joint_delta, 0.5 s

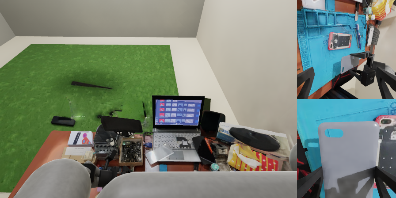R joints 24 49 -56 -115 -34 49 -22, 125 -61 79, 0 20 -98, 98 -20 -4, 71. L joints 42 43 14 -127 58 72 -26, 243 137 202, 9 -79 -61, 0 -61 79, 89. Torso joints 433. Base. Camera 64 60 863, 70 0 -72, 0 -100 0

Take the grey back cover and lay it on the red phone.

R475459511560485482489489 L497526488506534478521501 B500500500
